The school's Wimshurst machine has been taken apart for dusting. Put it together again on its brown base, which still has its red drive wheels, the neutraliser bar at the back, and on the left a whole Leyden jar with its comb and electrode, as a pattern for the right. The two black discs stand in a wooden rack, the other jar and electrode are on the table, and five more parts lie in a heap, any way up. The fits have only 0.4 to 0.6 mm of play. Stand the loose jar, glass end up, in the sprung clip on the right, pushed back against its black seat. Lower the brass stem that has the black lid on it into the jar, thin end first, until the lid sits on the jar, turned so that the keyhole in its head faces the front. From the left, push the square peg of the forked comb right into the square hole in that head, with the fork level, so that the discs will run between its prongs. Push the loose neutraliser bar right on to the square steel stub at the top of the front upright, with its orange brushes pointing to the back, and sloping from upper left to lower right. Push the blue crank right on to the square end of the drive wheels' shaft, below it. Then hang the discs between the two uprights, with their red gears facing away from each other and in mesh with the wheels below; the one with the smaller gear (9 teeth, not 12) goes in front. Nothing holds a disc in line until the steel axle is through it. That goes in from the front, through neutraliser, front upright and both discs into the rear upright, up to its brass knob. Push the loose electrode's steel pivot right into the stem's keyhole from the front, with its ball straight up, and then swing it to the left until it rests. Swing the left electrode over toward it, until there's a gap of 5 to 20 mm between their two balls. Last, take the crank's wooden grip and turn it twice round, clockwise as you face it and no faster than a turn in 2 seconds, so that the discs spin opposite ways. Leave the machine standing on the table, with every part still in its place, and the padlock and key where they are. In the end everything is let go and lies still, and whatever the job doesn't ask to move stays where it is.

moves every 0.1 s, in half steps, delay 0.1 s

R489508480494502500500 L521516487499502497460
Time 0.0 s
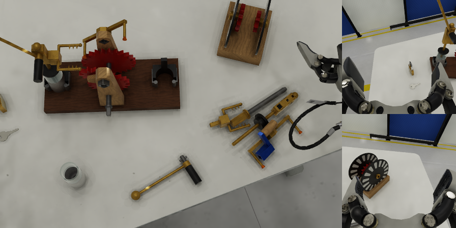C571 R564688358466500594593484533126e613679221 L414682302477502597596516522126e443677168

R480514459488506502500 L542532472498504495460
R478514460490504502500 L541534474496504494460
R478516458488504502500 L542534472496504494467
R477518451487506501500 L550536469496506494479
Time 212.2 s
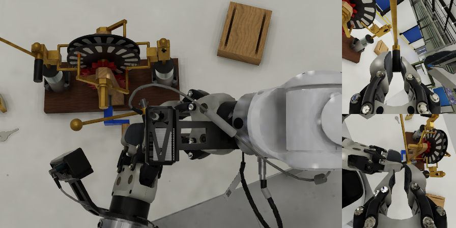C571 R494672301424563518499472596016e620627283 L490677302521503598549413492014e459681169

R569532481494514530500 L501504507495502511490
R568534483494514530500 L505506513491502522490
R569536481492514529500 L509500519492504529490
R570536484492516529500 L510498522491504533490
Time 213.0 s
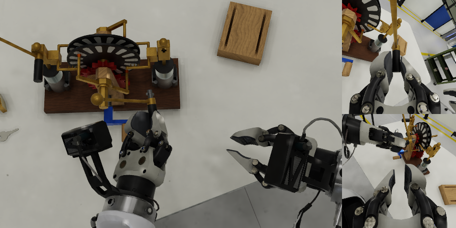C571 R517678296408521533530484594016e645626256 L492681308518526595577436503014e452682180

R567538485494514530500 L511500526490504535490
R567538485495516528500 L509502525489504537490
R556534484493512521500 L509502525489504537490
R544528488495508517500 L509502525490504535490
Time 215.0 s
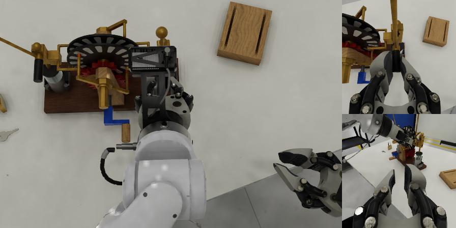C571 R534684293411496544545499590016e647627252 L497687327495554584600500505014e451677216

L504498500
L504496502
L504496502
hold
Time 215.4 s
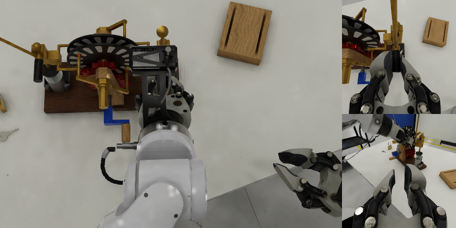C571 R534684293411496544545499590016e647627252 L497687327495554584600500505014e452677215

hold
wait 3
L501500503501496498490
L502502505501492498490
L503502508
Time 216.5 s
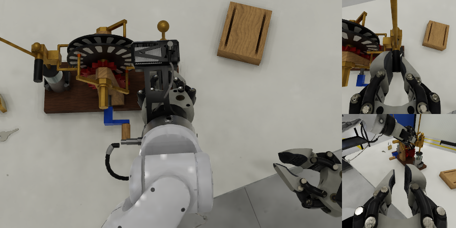C571 R534684293411496544545499590016e647627252 L498687329493553585600500508014e455677216

L499504502
L499502502
L500500504
L500500504
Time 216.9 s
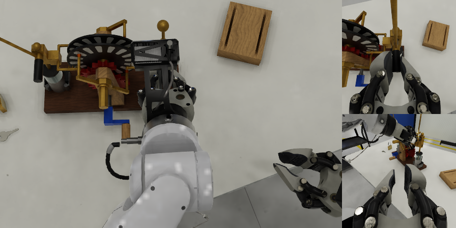C571 R534684293411496544545499590016e647627252 L498687330493553584600499508014e457678216

L500500506
L500500506
L499500508
L498500510
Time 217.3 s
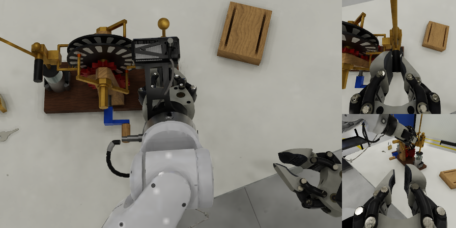C571 R534684293411496544545499590016e647627252 L498687331493553584600499508014e457678217

L497502512
L500500500
L500500500
hold
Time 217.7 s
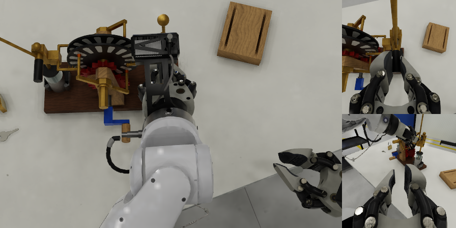C571 R534684293411496544545499590016e647627252 L498687332493553584600499509014e457677218

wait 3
L502500496
L501500492
L502502490502498501490
L500504489500496500490
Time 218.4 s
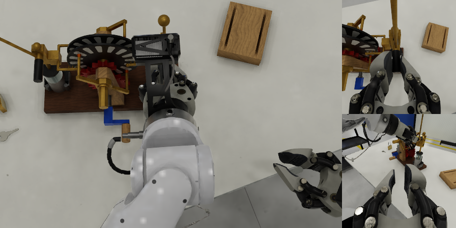C571 R534684293411496544545499590016e647627252 L498686331493553584600499509014e457677218

L501504487
L503500488500496500490
L501502492e514506488
L504502495e513506490
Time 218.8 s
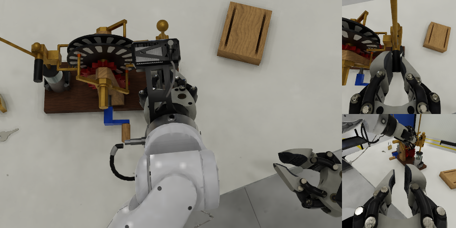C571 R534684293411496544545499590016e647627252 L498687330490553584599499512014e458678217

L502500496
hold
hold
hold
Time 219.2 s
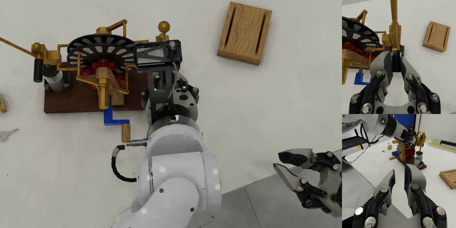C571 R534684293411496544545499590016e647627252 L499687329490553584599499512014e459678216

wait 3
L498498504494500500490
L500494506487500499490
L499490513494500500490
L501492513
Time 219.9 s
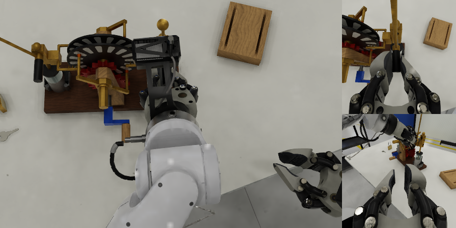C571 R534684293411496544545499590016e647627252 L498687330490558581599499512014e459678218

L501500509
L501498507
L501498507
L502500505e512502498
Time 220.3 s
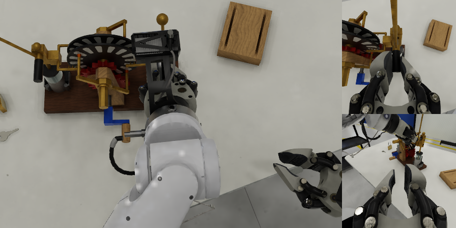C571 R534684293411496544545499590016e647627252 L498686331490558581599499512014e460677219

L502500505e512502498
L503502503
L500502504
L500502504
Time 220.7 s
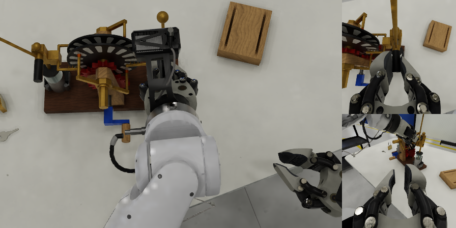C571 R534684293411496544545499590016e647627252 L498686332490558581599499512014e461677219

L500500506
L500500506
L499500508
L498502510
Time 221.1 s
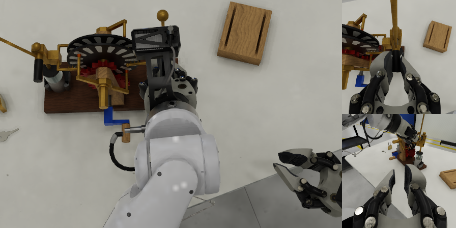C571 R534684293411496544545499590016e647627252 L498686332491558581599499512014e461677220

L496502514
L496502514
L497502512
L499502508
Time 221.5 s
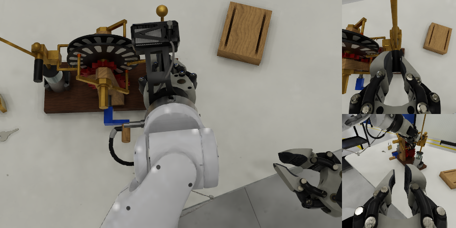C571 R534684293411496544545499590016e647627252 L498686334491557581599499512014e462676221

L498502506
L498502504
hold
hold
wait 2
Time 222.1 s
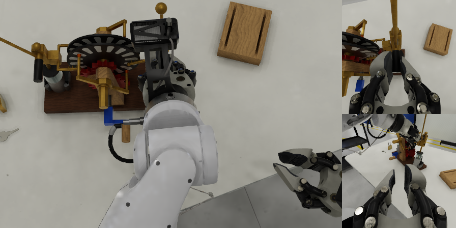C571 R534684293411496544545499590016e647627252 L498686335490557581599499512014e462676222

hold
L501502498502502490490
L501500498503502482490
L498502495504500474490
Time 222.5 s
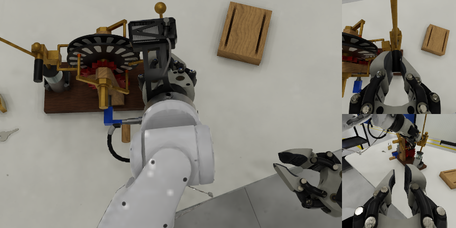C571 R534684293411496544545499590016e647627252 L498686336494557582599494511014e462677220

L498502495505500467490
L497502492506502466490
L497502492506502466490
L497504492504500465490
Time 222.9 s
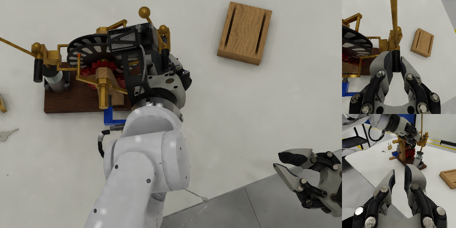C571 R534684293411496544545499590016e647627252 L498686335509554584595471509014e464679214

L497504492504500465490
L499502493506502464490
L500500496506502464490
L498502495504500465490
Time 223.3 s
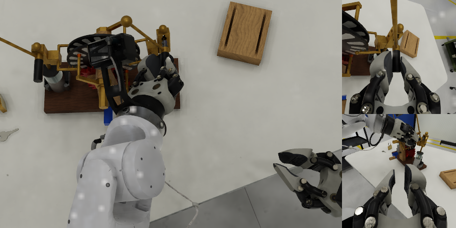C571 R534684293411496544545499590016e647627252 L497686334524546585584447505014e466682208

L500502496502500464490
L499504497500500463490
L498502499502500464490
L498502499502500468490
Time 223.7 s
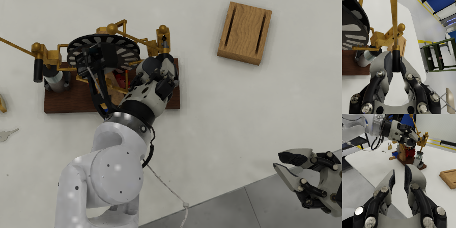C571 R534684293411496544545499590016e647627252 L496686333536536586567426503014e470683205

L498502499499500471490
L498500499501500477490
L501500498501498483490
L501502498499498491490
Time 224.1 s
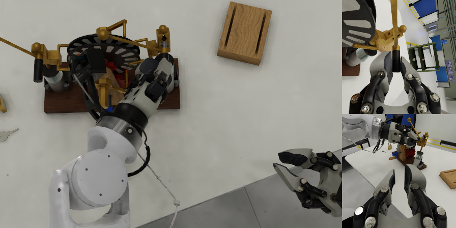C571 R534684293411496544545499590016e647627252 L495686333542528586552415503014e472683204

Le494500500
hold
hold
hold
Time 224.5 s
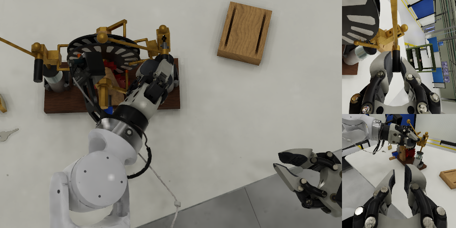C571 R534684293411496544545499590016e647627252 L495686333542527586549413503014e472683204

L500500500500500500514
L500500500500500500511
L500500500500500500509
hold
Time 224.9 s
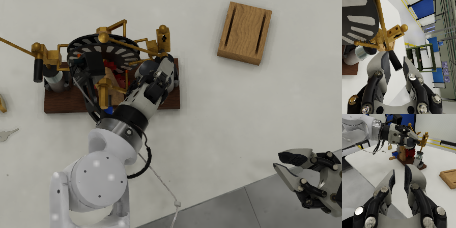C571 R534684293411496544545499590016e647627252 L495686333542527586550413503024e472683204

hold
hold
hold
hold
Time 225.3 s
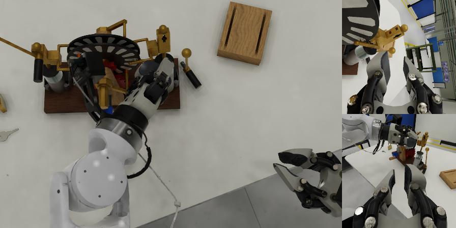C571 R534684293411496544545499590016e647627252 L495686333542527586550413503025e472683204

hold
hold
hold
hold
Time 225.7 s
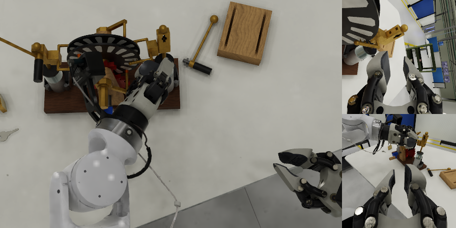C571 R534684293411496544545499590016e647627252 L495686333542527586550413503025e472683204

hold
R480516516497510497484 L490494478
R461534531494522493484 L479488457501500503500
R464524520497514497493 L479494463
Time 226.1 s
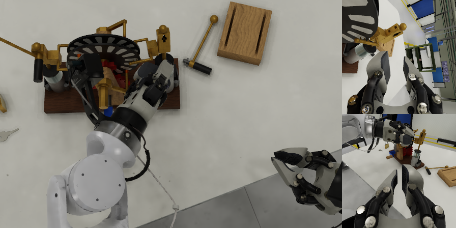C571 R532687296413498550550499587004e645630254 L494685330543527586550413503025e471683201

R465524522496514498500 L470500464508504508500
R461536536493522495500 L460500455515506515500
R455532529493518497500 L454506455513504516500
R457532530493520495500 L459508459513506516500
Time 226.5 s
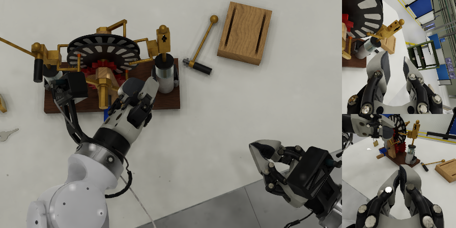C571 R524693303421503561561501579000e639640259 L488684322543523587556417495025e467684193

R456536538494524493500 L456506460516506518500
R455530529494518498500 L458508465515504517500
R457532530494518498500 L460508466515504517500
R457538536493524495500 L457506463518506520500
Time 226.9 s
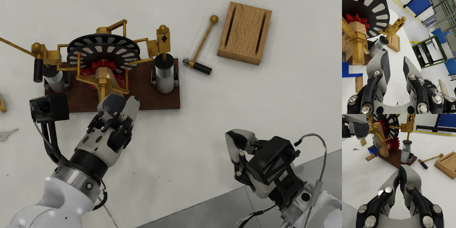C571 R516700310431509572573501569000e629651263 L480684315545518588564426482025e461684185

R456532532493520495500e444560498 L460508466514506519500
R455532531493520495500e440558492 L458508465515506517500
R458538539493524495500 L457506463518506518500
R456532532494520498500 L458512465512504518500
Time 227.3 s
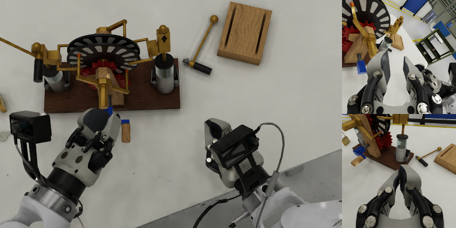C571 R508707317443514581582501558000e619661264 L474684308547513587571436471025e455683180

R460532533495522496500 L461512464512504518500
R457538536492524494500 L457508463518506520500
R456534532493520497500 L460512466513504516500
R461532536495520496500 L456512464515504517500
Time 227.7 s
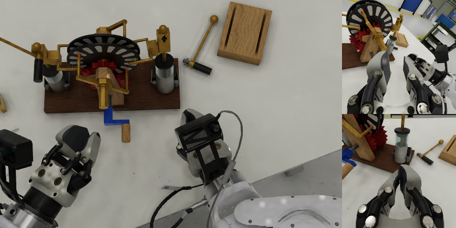C571 R498715325458521588590500543000e601671263 L465686300550507586577452459025e449680173

R465540542493522495500e417540461 L453510457519508521500e458478472
R475532533493516497500 L459514468512504518500e455478477
R485518537496508498500 L458514465511506520500
R490512546 L458508456519510521500
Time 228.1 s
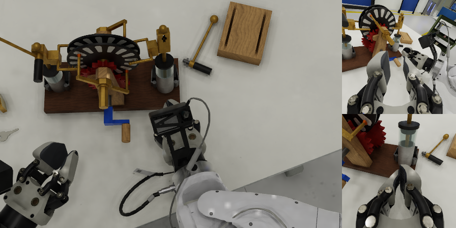C571 R492722333468525591594500533000e588678257 L457687293553503585581468451025e442676169

R492506534e477504493 L460510470511504515500
R498500514e489508485 L467510475508502512500e453470483
R504506502 L470506472514504514500e444464483
R504504500 L472516469508506516500
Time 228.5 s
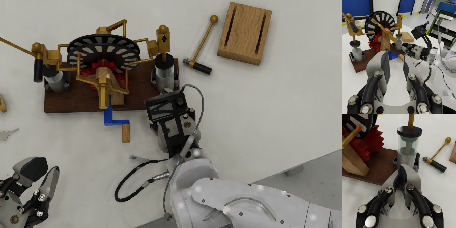C571 R490722338469525592595499532000e584678256 L450687287556499583582483445025e437673167

L480512476506504511500
L484506487504502506500e466474492
Re497508481 L488506488502502505500e457468495
Re496510479 L489508485503504508500
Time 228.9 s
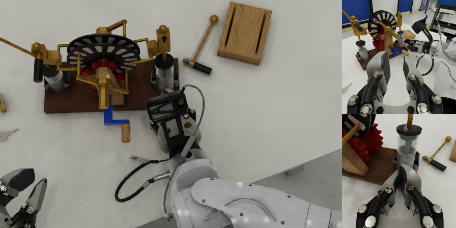C571 R491722338469525592595499532000e584679256 L446688283558498582581491442025e430668165

R501504498 L488506486503502508500
L489506489502502505500e468472500
L488504488504502506500e459466500
L488508486503504508500
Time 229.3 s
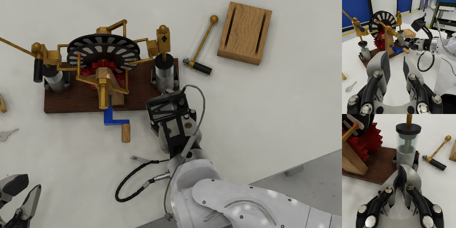C571 R491723338470525592595500531000e584680254 L444689281559497581581496441025e425665164

Re494512474 L494506493
Re495510476 Le484486502
R505508498 Le486486503
hold
